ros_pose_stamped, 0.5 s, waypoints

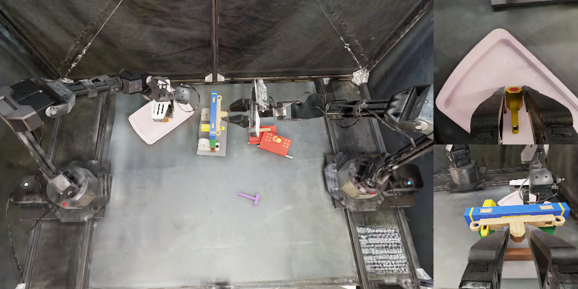R 196 -24 163, 11 96 -27, 99 -12 -2, 19. L 282 171 18, -3 -25 -97, -99 11 0, 22. Camera -171 24 869, 35 -2 -94, -4 -100 1
right_pose: {position: {x: 0.1963, y: -0.0242, z: 0.1627}, orientation: {x: -0.599, y: -0.523, z: -0.447, w: 0.410}}
right_gripper: {position: 0.0186}
left_pose: {position: {x: 0.2822, y: 0.1705, z: 0.0180}, orientation: {x: 0.662, y: -0.739, z: 0.082, w: 0.095}}
left_gripper: {position: 0.0222}

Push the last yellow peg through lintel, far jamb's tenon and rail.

right_pose: {position: {x: 0.1960, y: -0.0241, z: 0.1628}, orientation: {x: -0.599, y: -0.524, z: -0.446, w: 0.409}}
right_gripper: {position: 0.0000}
left_pose: {position: {x: 0.3340, y: 0.0648, z: 0.1526}, orientation: {x: 0.687, y: -0.635, z: 0.323, w: 0.143}}
left_gripper: {position: 0.0000}
